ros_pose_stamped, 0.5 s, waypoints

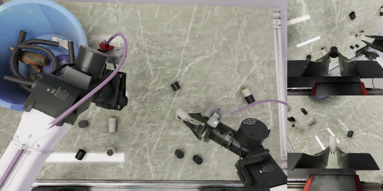R 291 -136 110, 47 74 -49, 81 -57 -9, 26. L 346 85 159, 15 -42 -89, -21 -90 39, 30. Camera 307 29 701, 10 -3 -99, 2 -100 3
right_pose: {position: {x: 0.2906, y: -0.1359, z: 0.1100}, orientation: {x: -0.776, y: -0.375, z: -0.430, w: 0.268}}
right_gripper: {position: 0.0261}
left_pose: {position: {x: 0.3463, y: 0.0849, z: 0.1594}, orientation: {x: 0.969, y: -0.090, z: 0.098, w: 0.208}}
left_gripper: {position: 0.0302}

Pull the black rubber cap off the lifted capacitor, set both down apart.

right_pose: {position: {x: 0.3601, y: -0.2459, z: 0.0648}, orientation: {x: -0.915, y: -0.181, z: -0.349, w: 0.090}}
right_gripper: {position: 0.0000}
left_pose: {position: {x: 0.4093, y: 0.1153, z: 0.0525}, orientation: {x: 0.987, y: -0.119, z: 0.105, w: 0.009}}
left_gripper: {position: 0.0000}
